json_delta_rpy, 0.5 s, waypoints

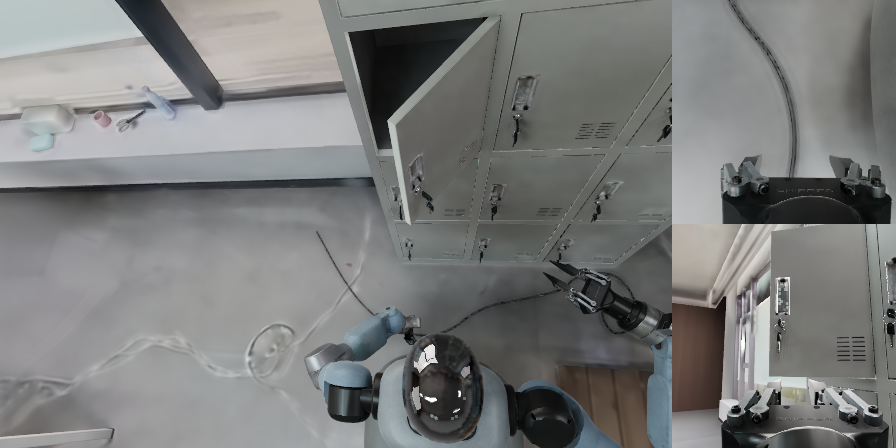R 294 -231 983, 45 86 24, 88 -47 0, 30. L 266 105 82, 1 -26 -96, -100 -4 0, 74. Camera 4 1 1953, 36 25 -90, 10 -97 -23

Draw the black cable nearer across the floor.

{"right": {"position": {"x": -0.1, "y": 0.2, "z": 0.2}, "rotation": {"roll": 0.0, "pitch": 0.0, "yaw": -0.1}, "grip": 0.30}, "left": {"position": {"x": -1.9, "y": -15.4, "z": -68.6}, "rotation": {"roll": 0.5, "pitch": 0.1, "yaw": 3.0}, "grip": 0.42}}
